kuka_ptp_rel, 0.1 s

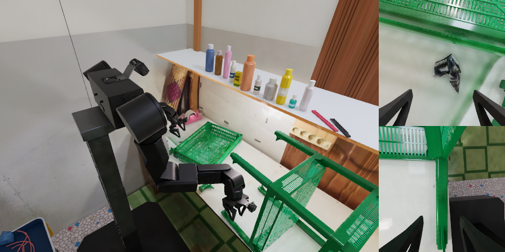R joints -15 -7 -34 -79 24 -62 76, 284 -413 74, -14 -37 -92, -99 6 13, 49. L joints 22 -31 -23 63 17 -53 -37, 446 253 69, 27 -42 -86, -86 -51 -2, 83. Camera -181 -690 900, 49 66 -56, 80 -59 0

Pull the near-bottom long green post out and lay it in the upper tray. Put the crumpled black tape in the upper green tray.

R: PTP_REL {A1 -0.02, A2 0.12, A3 -0.21, A4 1.04, A5 -1.97, A6 -0.08, A7 -2.10}
R: GRIP(49.2)
L: PTP_REL {A1 0.87, A2 0.83, A3 -1.31, A4 -2.10, A5 -2.27, A6 0.06, A7 2.86}
L: GRIP(84.3)
